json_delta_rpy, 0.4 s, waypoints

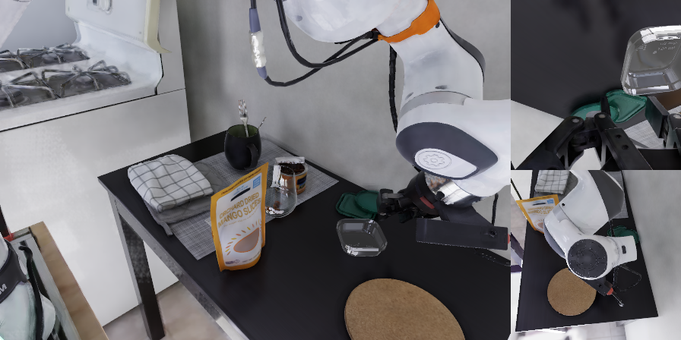R 638 -245 78, 23 49 -84, -76 63 16, 41. Camera 86 -450 509, 56 63 -53, 75 -66 1

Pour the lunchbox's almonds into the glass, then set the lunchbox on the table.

{"arm": {"position": {"x": -23.0, "y": -26.6, "z": 79.2}, "rotation": {"roll": -0.6, "pitch": 1.7, "yaw": -0.3}, "grip": 1.00}}
